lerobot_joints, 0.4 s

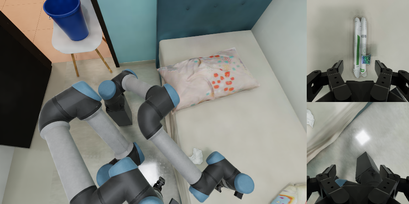R joints -238 -134 122 -78 -89 -17, 218 -336 764, 2 1 -100, -66 -75 -2, 85. L joints -234 -33 48 -105 -90 -13, 602 -347 514, 1 0 -100, -66 -75 0, 62. Camera 235 -224 1492, 5 39 -92, 99 -13 0
{"right_j1.pos": -237.8, "right_j2.pos": -134.3, "right_j3.pos": 122.5, "right_j4.pos": -78.5, "right_j5.pos": -88.9, "right_j6.pos": -16.6, "right_grip.pos": 100, "left_j1.pos": -233.8, "left_j2.pos": -33.3, "left_j3.pos": 47.7, "left_j4.pos": -104.7, "left_j5.pos": -89.8, "left_j6.pos": -12.8, "left_grip.pos": 73}

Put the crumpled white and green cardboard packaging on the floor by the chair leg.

{"right_j1.pos": -237.8, "right_j2.pos": -134.2, "right_j3.pos": 122.4, "right_j4.pos": -78.5, "right_j5.pos": -88.9, "right_j6.pos": -16.6, "right_grip.pos": 100, "left_j1.pos": -234.0, "left_j2.pos": -32.3, "left_j3.pos": 47.2, "left_j4.pos": -104.9, "left_j5.pos": -89.8, "left_j6.pos": -12.9, "left_grip.pos": 73}
